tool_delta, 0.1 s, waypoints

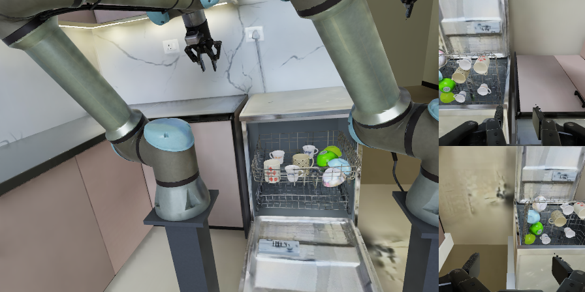R 598 -26 832, 10 88 47, -97 -1 24, 88. L -46 47 1035, 12 89 45, -97 0 26, 40. Camera -315, -4 33 94, 99 13 0

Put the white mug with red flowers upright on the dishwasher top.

L503459575500505501501
